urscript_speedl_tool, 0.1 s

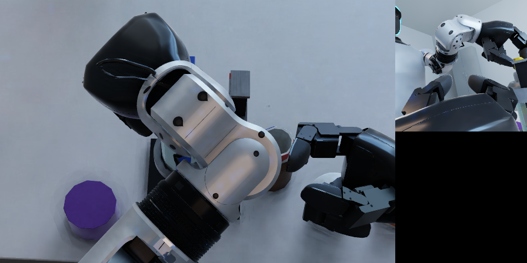R 93 655 292, -85 -42 -30, -41 21 88, 23, tips -14 60 126, -14 92 123, -50 35 57. L -10 639 382, 34 90 26, -54 -4 84, 24, tips 5 64 125, 7 95 131, 44 38 56. Camera 863, 0 89 46, 100 0 0

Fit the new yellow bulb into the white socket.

speedl(in_tool([0.000, 0.000, 0.000, 0.00, 0.00, 0.00]), a=5) # right
rq_move(174) # right
set_thumb([0.000, 0.000, 0.000]) # right
set_index([0.000, 0.000, 0.000]) # right
set_middle([0.000, 0.000, 0.000]) # right
speedl(in_tool([0.000, 0.005, 0.008, 0.02, -0.04, 0.16]), a=5) # left
rq_move(255) # left
set_thumb([0.000, 0.000, 0.000]) # left
set_index([0.000, 0.000, 0.000]) # left
set_middle([0.000, 0.000, 0.000]) # left
